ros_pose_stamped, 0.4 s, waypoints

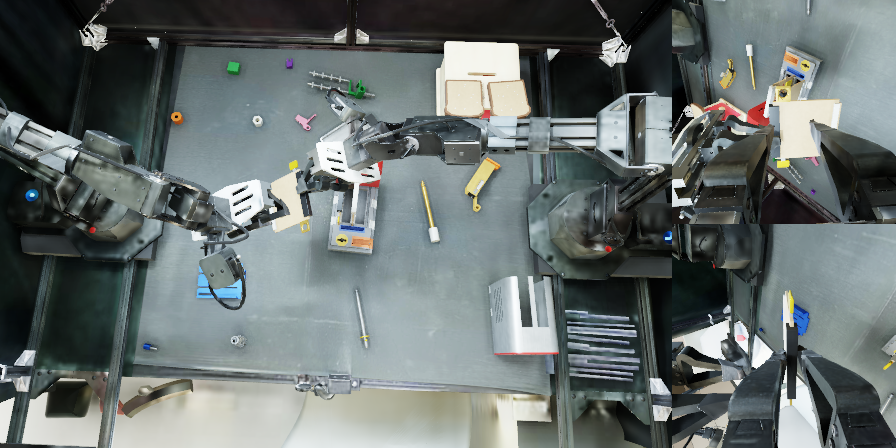R 4 71 216, -14 75 -65, 18 -62 -76, 9. L -57 111 251, 9 -59 -80, -20 78 -59, 31. Camera -277 1 1035, 26 2 -97, 4 -100 -1
right_pose: {position: {x: 0.0039, y: 0.0714, z: 0.2162}, orientation: {x: -0.900, y: -0.113, z: 0.027, w: 0.420}}
right_gripper: {position: 0.0087}
left_pose: {position: {x: -0.0567, y: 0.1108, z: 0.2507}, orientation: {x: -0.110, y: 0.943, z: -0.314, w: 0.011}}
left_gripper: {position: 0.0310}

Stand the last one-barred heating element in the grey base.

right_pose: {position: {x: -0.0237, y: -0.0105, z: 0.2177}, orientation: {x: -0.836, y: -0.428, z: -0.049, w: 0.340}}
right_gripper: {position: 0.0000}
left_pose: {position: {x: -0.0196, y: 0.1327, z: 0.2457}, orientation: {x: -0.381, y: 0.900, z: -0.211, w: -0.016}}
left_gripper: {position: 0.0320}
